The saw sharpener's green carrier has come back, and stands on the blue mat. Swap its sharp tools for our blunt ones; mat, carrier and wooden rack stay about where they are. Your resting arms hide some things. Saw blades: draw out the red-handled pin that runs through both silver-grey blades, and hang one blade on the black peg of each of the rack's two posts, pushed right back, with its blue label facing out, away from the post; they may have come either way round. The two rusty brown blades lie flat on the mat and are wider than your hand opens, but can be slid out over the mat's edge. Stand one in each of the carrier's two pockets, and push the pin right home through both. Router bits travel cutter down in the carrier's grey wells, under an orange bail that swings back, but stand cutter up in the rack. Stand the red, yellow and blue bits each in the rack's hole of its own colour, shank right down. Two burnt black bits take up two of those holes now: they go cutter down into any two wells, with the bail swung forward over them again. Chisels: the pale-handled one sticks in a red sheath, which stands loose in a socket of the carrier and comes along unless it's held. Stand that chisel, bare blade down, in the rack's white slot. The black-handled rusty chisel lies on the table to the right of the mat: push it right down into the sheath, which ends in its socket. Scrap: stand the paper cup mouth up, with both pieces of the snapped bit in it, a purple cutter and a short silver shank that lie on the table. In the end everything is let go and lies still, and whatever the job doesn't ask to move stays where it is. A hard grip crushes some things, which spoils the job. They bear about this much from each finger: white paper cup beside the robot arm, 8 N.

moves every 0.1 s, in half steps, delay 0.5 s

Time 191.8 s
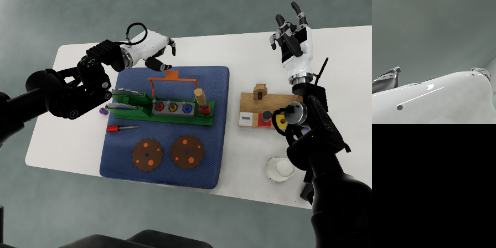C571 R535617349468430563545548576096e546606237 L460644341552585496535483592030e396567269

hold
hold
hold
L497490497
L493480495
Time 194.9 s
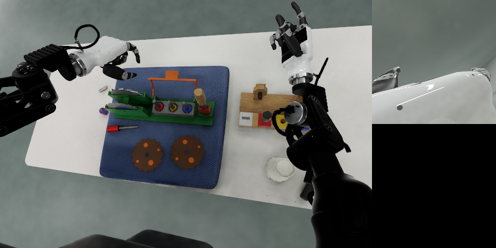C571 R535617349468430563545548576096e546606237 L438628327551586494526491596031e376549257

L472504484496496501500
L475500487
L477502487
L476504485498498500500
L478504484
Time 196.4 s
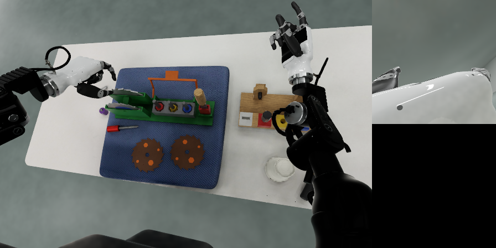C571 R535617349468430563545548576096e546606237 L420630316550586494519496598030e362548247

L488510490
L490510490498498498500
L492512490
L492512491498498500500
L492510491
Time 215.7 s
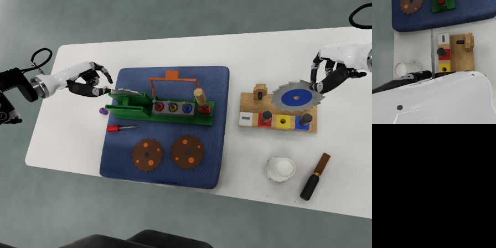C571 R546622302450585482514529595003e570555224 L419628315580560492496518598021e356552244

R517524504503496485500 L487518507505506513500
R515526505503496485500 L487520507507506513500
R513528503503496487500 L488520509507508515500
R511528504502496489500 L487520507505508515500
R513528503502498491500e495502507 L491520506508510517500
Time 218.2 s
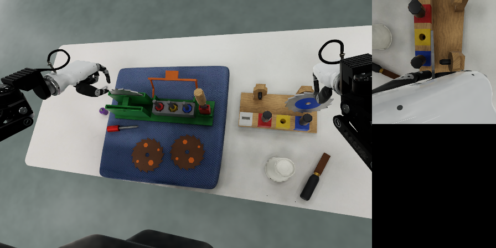C571 R556646306481597488513515598003e568562229 L410641322550586494512500599021e363553251

R504510501
R504510501
R504510499
R504508499
R504506501
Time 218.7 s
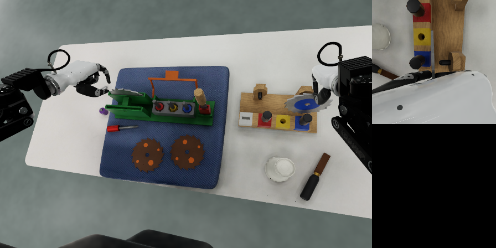C571 R556648306481597488513515598003e568563230 L410641321550586493512501599021e363553251

R502504502
R504502501
R504502501
R504502501
R504502501
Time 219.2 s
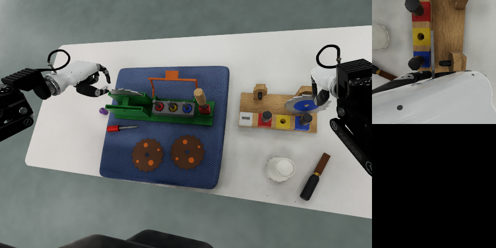C571 R556650306481597488513515598003e568564230 L410641321550586493512501599021e363553251

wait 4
R501500504502502500500
R502502508504504499500
R500502510
R498502511
R499502513
R498502511
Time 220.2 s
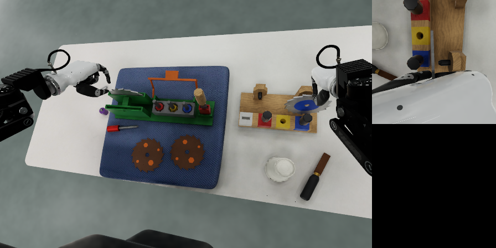C571 R557650306482598488513514598003e567565231 L410641321550586493512501599021e363553251

R501502512
R503504512
R501502506
hold
hold
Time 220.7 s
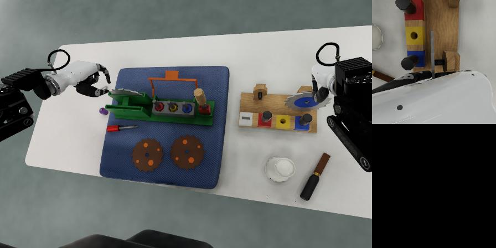C571 R557651309482598490514513598003e566566232 L410641321550586493512501599021e363553251

hold
R501504506494500501500
R501504512488500501500
R501504514488500501500
R501504512490500500500
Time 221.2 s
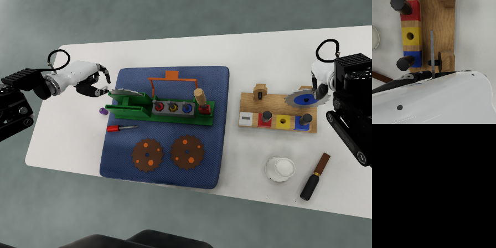C571 R557651311482598490514513598003e565566234 L410641321550586493512501599021e363553251

R501504512492500500500
R501504514492500500500
R500504510492500502500
R499502506
hold
hold
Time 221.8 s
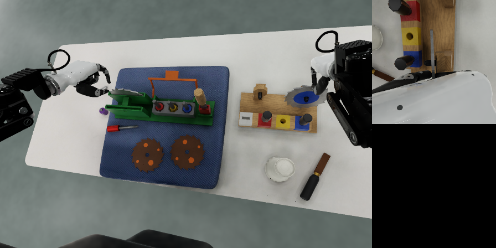C571 R558652314481596482514521597003e560568238 L410641321550586493512501599021e363553251

hold
R500502500502500498526 L504506499
R500502500502500498526 L508512498
R498500498500500500514 L509516496
R502498500500500502505 L511516496
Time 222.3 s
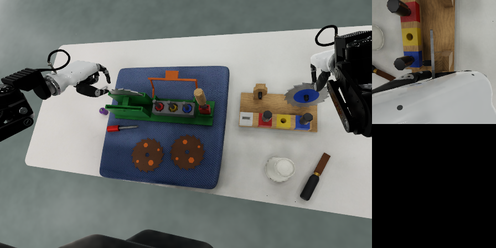C571 R558652315480595478514526596003e557570241 L410641321550586493512501599021e363553251

L508510498
R504496501 L508508498
R502496502 L508510500
R500496502 L508510500
R500490502 L504506501
R501486504 L502502502
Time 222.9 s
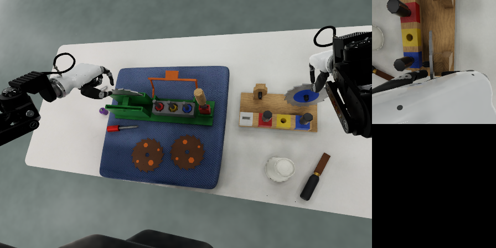C571 R558652315480595478514525596020e557570241 L411644321550587493512501599021e364554252

R501486504 L503500503
R503486503 L503500503
R503488503 L503500503
R503488503
R503488503 L502500502
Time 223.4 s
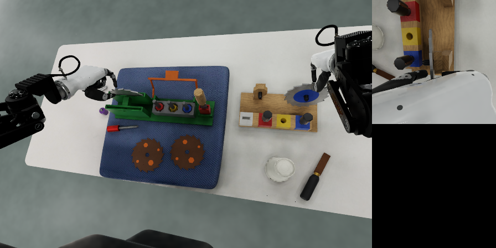C571 R558651315480596478514525596020e557569241 L413646320550587493512501599022e365555253

R503488503
R503490503 L502500502
R501490504
R501488504 L502500502
R501488504 L503500503
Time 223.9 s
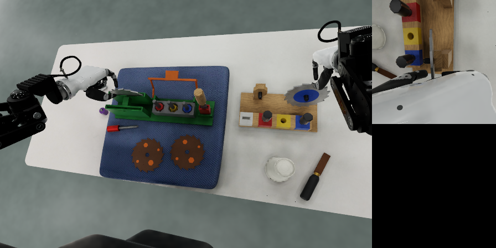C571 R558649316480595478514525596020e557568241 L413647320550587493512501599022e365555254

R503490503 L503500503
R503490503 L502502502
R500490502
R500492502 L500500500500500500476
R500496502 L500500500500500500476
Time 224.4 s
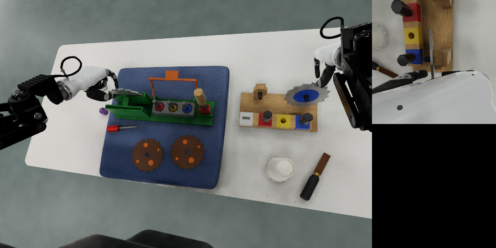C571 R559647316480596478514525596021e557567241 L413647320550587493512501599022e365555254

hold
hold
hold
hold
hold
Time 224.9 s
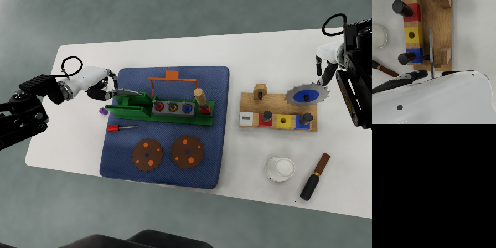C571 R559646317480596478515525596021e557566241 L414648321550586493512501599005e365556254

hold
R496488499508486500500 L500488500
R491478498517474503500 L500478500
R494472493519474504500 L500470500
R496474491517474504500 L500468502
R492474491515476505500 L500468502
R492476491515478505500 L500468502
R490476492515478505500 L500468502
R490476490515478503500 L500468502
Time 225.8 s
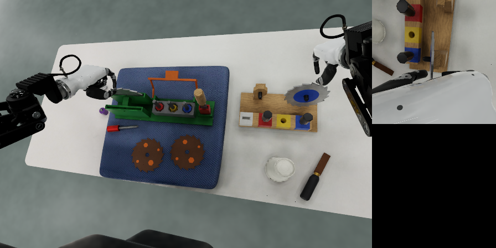C571 R558643317482597483502517599021e561564237 L414645320550587493512501599003e365554253

R488476490515480503500 L498468502
R487478488515482503500 L498466502
R492484491511488502500 L500474502
R490484492509486502500 L500474502
R486480491511482504500 L500472500
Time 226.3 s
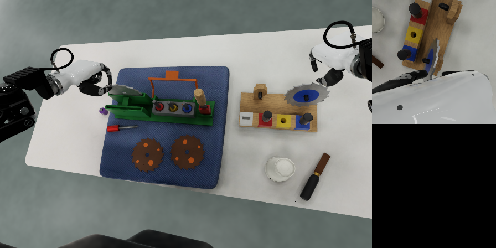C571 R554636315481598494479502598021e567560229 L414638320550587493512501599003e364551251

R490482492509486504500 L500474502
R488482492509488502500 L498474500497498495500
R484480491511486502500 L496472499492498490500
R488486492509490502500 L495478503494498493500
R490486494509490502500 L492480502491496488500
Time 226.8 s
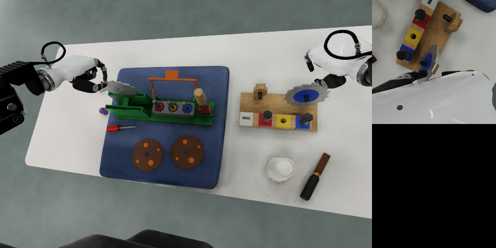C571 R551632313479598501464491593021e571558224 L414632320550587493512501599003e363548248

R486484493509488502500 L493478497483496479500
R486484491509488502500 L489476498481494478500
R486484491509488502500 L491478496479494478500
R486484491509488504500 L496480493479496478500
R485486489509488502500 L500480492479496478500
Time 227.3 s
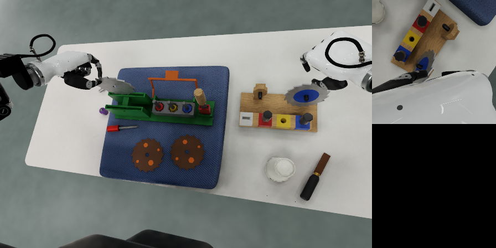C571 R548627311477597507453483587021e573558220 L413626320555583489511506599003e361547246

R487488488507488503500 L504484489478494476500
R486486491507488503500 L506486490479494478500e495518505
R486484491509490502500 L509488486479496478500
R483484489509488502500 L507494484477494478500
R481484488509488502500 L511494483479496478500
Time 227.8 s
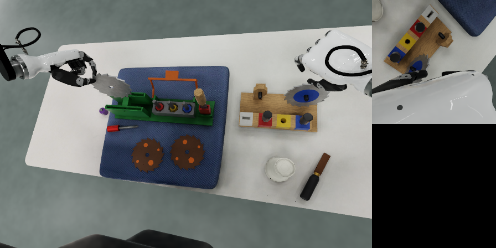C571 R544623309475596512444476579021e574557217 L413621318571567476511523597003e360549245

R481484488509488502500 L515492484481496478500
R481484488509488502500 L519494484479496480500
R481484488509488502500 L519496484479496480500
R488490492505492503500 L512498489487498488500
R488490492505492503500 L512500489490498490500
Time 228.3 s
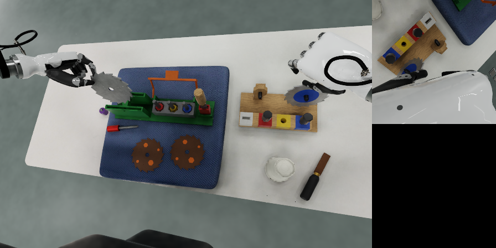C571 R539619307472595515436469570021e575557215 L416617314584545469513539591003e359552247

R484486491509490502500 L519496486486498485500
R488488490506492501500 L515500486487500488500
R488488490504492501500 L515500486487498486500
R481484490507490503500 L519496486484496483500
R484486491507492503500 L515500486487498488500
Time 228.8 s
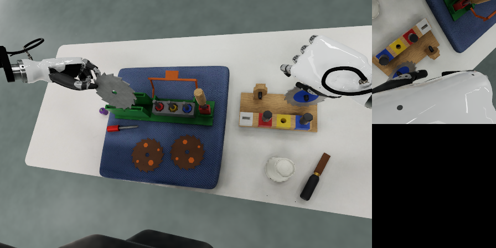C571 R535616304468593518430464561021e576556213 L420615310591526466517550585003e359554249

R484488491507492503500 L517502486488500490500
R481484490509490502500 L523500483484498485500
R483488489506490501500 L519504484487498486500
R483488489504490501500 L517504484487500488500
R479486488507490503500 L521500483486498485500
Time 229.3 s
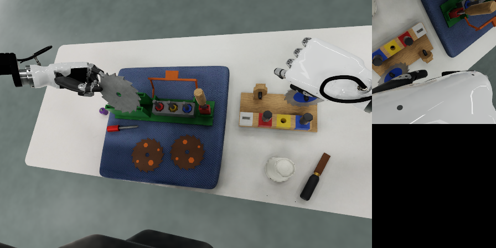C571 R530613302465591521425459552021e576556212 L425614307594508466523558578003e360557250

R482486492507492503500 L519502484487498488500
R484486491507492503500 L519504486487498488500
R481484488509490502500 L523502485487498486500
R481488490506492501500 L521502483487500486500
R481488490506492501500 L521502485487498486500
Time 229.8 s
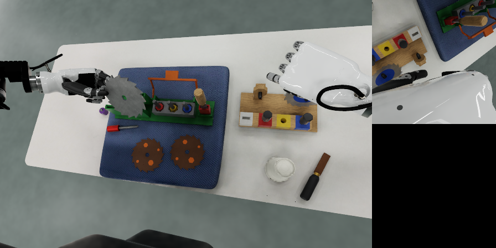C571 R526610299463590523422456544021e577556211 L429614304594494468528563572003e360558251

R479484488507490503500 L523502485486498485500
R481484490507492503500 L521502485487500488500
R479486490507492503500 L521502485487498488500
R478484491507490503500 L525504482487498486500
R479486490506490501500e505512497 L521504485487498486500
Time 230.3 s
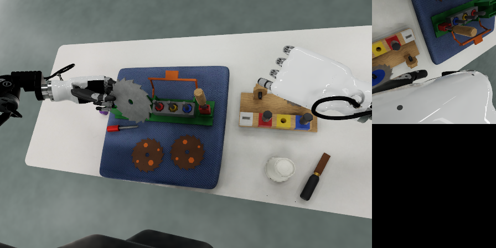C571 R521607296460588525419453535021e577556210 L434614301594480471535567565003e361561253

R477486489506490501500e505514495 L524504487487498486500
R479490486507492503500 L525504484486498485500
R481490490507492503500 L523504485487500486500e497526503
R481490490505492503500 L521504485487498488500e496528501
R477490487504492501500 L519510486485496487500
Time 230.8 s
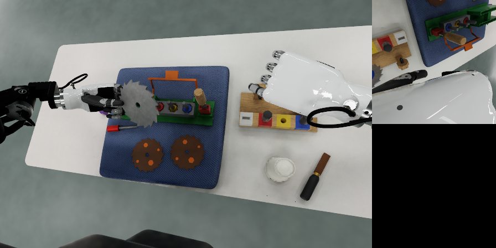C571 R516603294456586527417450524021e577556210 L440615297591465477542570558003e362565254

R477490487504492501500 L519506486487498486500
R476488491507490503500 L523506485487498486500
R475488489509490502500 L525504484484498485500
R477490489506492501500e504514501 L524506487487500488500
R477490489505492503500e504516501 L524506487487500486500
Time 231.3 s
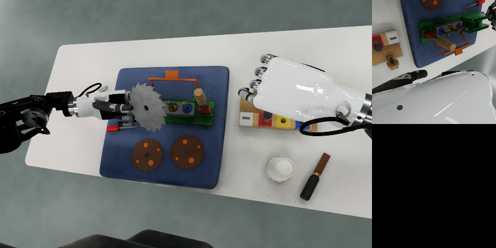C571 R511601291453584527416448516021e577558210 L446615294587453482549571551003e362569256

R477494487505490503500 L526504486486498485500e502536502
R477494489504490501500 L522506487487498486500e500534498
R475492489504492501500 L519512486485498489500
R473492487507492503500 L523508485484498485500
R475492489507492503500 L522506487487498486500
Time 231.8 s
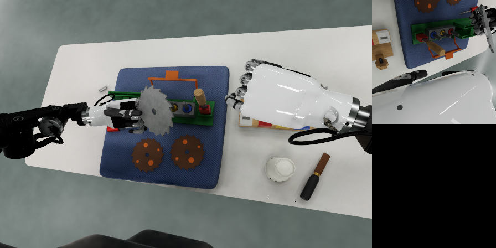C571 R506598289451582529416447507021e577559210 L451617291581442490556570544003e364575258

R475494489505492503500 L522508487485498487500
R473492489505490503500e501520506 L524504489484498485500
R478494491504492501500e501522506 L524506487487500486500e507540496
R482500492504494501500 L520506490489498488500e505540493
R479498490505494503500 L516514490487496488500
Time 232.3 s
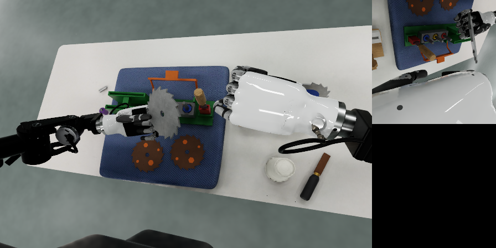C571 R500597286448580528416446498021e577560211 L457618288573432499564567538003e366583258

R478498491503492503500 L517510492487498488500
R484498493502494502500 L515504493490500490500
R487500495502496502500 L513502495492498491500
R487498497502496502500 L513502495492498491500e504530491
R484500493502494502500e501522506 L511504496492500491500e504532489
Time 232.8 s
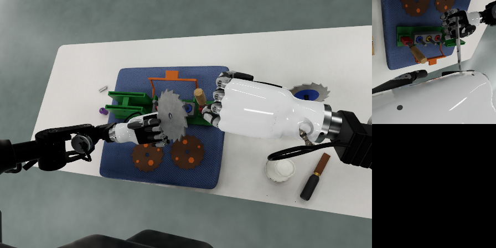C571 R495596284445579529417446490021e577563213 L462619286564424508570563532003e368591258

R487500495504496501500e501524504 L509512494490498492500
R489502496502498502500 L509508496492498491500
R491500496 L507504496495500495500
R491500498500496502500 L504500499
R491502498 L504500499497500497500e496514489
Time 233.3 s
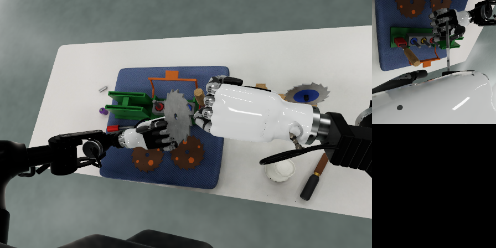C571 R491596282443577528418445485021e577564215 L466619285558420515575559528003e371597258

R491502498 Le493518487
R491502498502498502500 L502508498
R491504498e501520504 L502504500498498498500
R491502498500498502500e501522504
R493504497500498502500 L502502498498500498500
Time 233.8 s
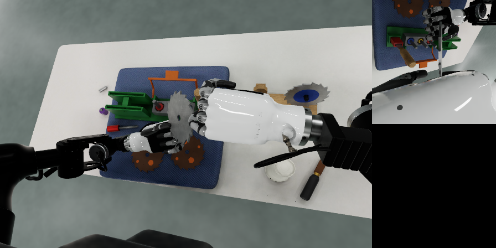C571 R489596281442577528418445481021e577567216 L468620284554418519578557526003e372601257

R493504497502496502500 L502500500
R492502500 L504500499497500497500e497518486
R492502500 Le495522485
R494502499502498500500 L501510496496500499500
R495500497 L502506498
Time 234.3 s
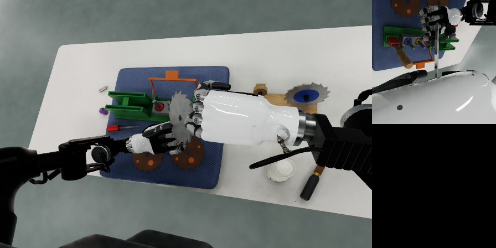C571 R487597281441576528419445479021e576570217 L469621284552418521579556525003e372604255

hold
Re500512500
Re500512500
hold
hold
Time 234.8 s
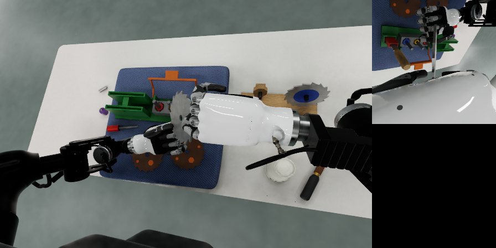C571 R485598281441576528419446477021e576571218 L469621284551417522579556524003e372606253

hold
hold
hold
hold
hold
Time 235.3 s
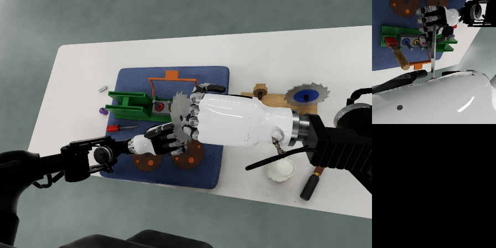C571 R485598281441576528420446476021e576572218 L469621284551417523580555524003e372607253

hold
R493510497498500502500
R489518496
R489520494
R493512495
R494508499
R493510504
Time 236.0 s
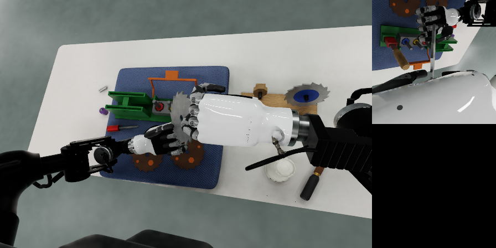C571 R485598280440575528420445476021e576573218 L469621284551417523580555524003e372607253

R493512504
R493512506e495520505
R493512508e495522505
R497506505498500502476
R500502502500500502476
